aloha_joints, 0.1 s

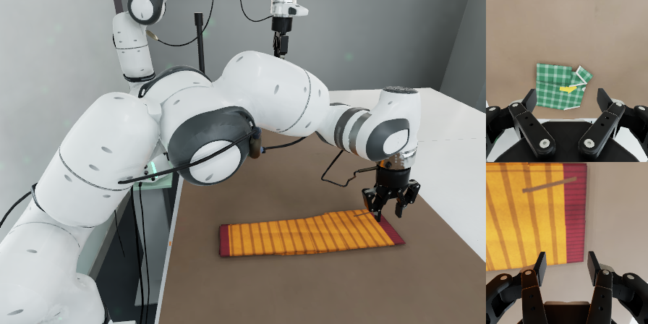R joints 2 39 19 -80 -18 125 -65, 729 -186 67, 15 0 -99, 99 3 15, 55. L joints -1 -5 -2 -95 -1 89 0, 526 411 342, -4 -1 -100, 1 -100 1, 88. Camera 297 -800 595, 7 87 -49, 100 -8 0
[-0.021, -0.083, -0.034, -1.654, -0.014, 1.551, 0.001, 1.00, 0.040, 0.673, 0.328, -1.394, -0.311, 2.180, -1.141, 0.62]

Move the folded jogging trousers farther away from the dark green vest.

[-0.021, -0.083, -0.034, -1.654, -0.014, 1.551, 0.001, 1.00, 0.076, 0.775, 0.336, -1.208, -0.311, 2.070, -1.183, 0.62]
